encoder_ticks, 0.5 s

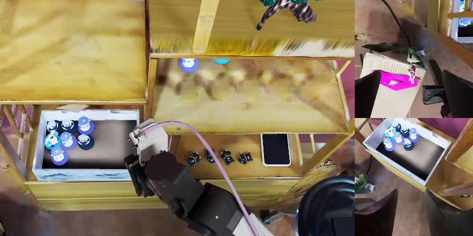R joints 54 57 65 -40 17 12, 207 -17 291, 72 49 -50, 55 -83 -3, 39. L joints 35 99 124 -93 17 33, 280 391 308, 45 -4 -89, -3 -100 3, 87. Camera -110 -6 1166, 43 -10 -90, -3 -100 9
2664,2694,2791,1595,2242,2184,39,2450,3177,3459,986,2241,2427,87

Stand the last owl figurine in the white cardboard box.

2589,2637,2833,1580,2358,2175,39,2450,3177,3459,986,2241,2427,87
